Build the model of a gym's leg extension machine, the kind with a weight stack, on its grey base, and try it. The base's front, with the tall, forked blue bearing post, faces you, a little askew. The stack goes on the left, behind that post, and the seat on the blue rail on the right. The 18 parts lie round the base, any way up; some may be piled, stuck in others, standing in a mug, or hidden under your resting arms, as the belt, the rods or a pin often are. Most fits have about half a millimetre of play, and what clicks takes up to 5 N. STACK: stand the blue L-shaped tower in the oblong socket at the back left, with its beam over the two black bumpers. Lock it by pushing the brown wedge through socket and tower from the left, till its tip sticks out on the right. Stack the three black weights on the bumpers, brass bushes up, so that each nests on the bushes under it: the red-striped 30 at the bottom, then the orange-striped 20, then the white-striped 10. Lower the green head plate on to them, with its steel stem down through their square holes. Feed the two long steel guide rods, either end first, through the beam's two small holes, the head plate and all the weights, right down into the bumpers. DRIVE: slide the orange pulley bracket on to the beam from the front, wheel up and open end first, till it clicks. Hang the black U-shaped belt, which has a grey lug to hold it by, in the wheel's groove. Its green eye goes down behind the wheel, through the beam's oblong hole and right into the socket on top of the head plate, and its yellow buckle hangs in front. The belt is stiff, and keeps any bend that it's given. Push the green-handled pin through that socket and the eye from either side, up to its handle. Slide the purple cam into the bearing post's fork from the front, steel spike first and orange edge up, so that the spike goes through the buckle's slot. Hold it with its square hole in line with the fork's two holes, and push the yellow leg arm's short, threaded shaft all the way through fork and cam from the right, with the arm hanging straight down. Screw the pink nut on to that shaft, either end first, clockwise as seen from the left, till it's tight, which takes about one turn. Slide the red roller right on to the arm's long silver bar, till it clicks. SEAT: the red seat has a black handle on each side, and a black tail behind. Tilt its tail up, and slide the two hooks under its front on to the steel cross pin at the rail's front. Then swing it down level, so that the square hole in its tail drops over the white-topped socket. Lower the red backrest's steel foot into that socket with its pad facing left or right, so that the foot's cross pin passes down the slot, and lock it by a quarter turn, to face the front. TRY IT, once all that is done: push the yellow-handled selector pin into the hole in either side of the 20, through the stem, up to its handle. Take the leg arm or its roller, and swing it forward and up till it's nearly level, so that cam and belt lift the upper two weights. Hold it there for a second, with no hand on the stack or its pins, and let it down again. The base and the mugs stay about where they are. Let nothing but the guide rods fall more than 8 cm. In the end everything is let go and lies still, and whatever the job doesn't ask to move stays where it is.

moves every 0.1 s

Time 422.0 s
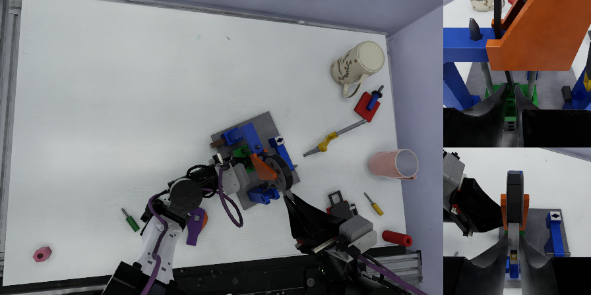C575 R560620241459520589591499542012 L551648261591497541541500409009

R500506500 L499510499498500502500
R501509499499500499490 L498511498497500502500
R501511499 L498512498497500503500
R501514499498500498490 L498514498496500503500
R501516498498499497490 L498515497496500503500
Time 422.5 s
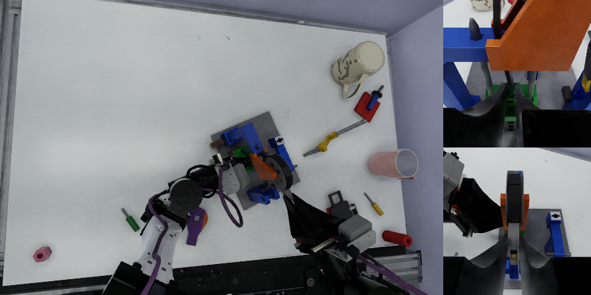C575 R560620241459520589591499542012 L551648261591497541541500409009

R501519498497499496490 L498517497495500503500
R501519498497499496490 L498517497496500503500
R501518498497499495490 L498517497496500503500
R502518498497499495490 L498517497495500503500
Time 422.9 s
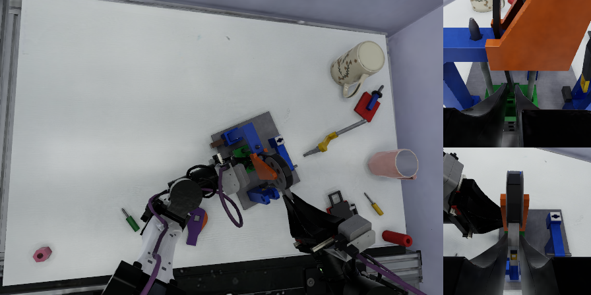C575 R559620242460519589591499541012 L551648261591496541541500409009

R502518498497499495490 L497517497495500504500
R502518497497499495490 L498517497495500504500
R502518497497499495490 L498517497495500504500
R502517497496499495490 L498517497495500504500
